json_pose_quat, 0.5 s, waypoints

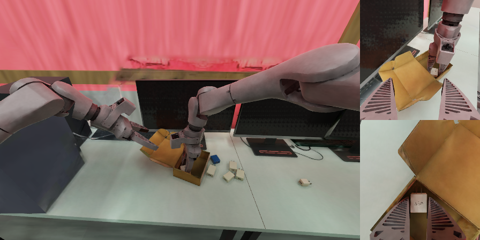R 519 9 27, -4 14 -99, 97 26 0, 45. L 535 163 196, 34 -62 -71, -88 -48 0, 119. Base. Camera 49 24 607, 84 2 -54, 3 -100 1
{"right": {"position": [0.519, 0.009, 0.027], "rotation": [0.058, -0.606, -0.792, -0.045], "gripper": 0.045}, "left": {"position": [0.535, 0.163, 0.196], "rotation": [0.196, 0.795, -0.471, 0.328], "gripper": 0.119}, "base": [0.000, 0.000, 0.000]}

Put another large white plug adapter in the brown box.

{"right": {"position": [0.521, 0.004, 0.098], "rotation": [0.057, -0.601, -0.796, -0.042], "gripper": 0.047}, "base": [0.000, 0.000, -0.001]}
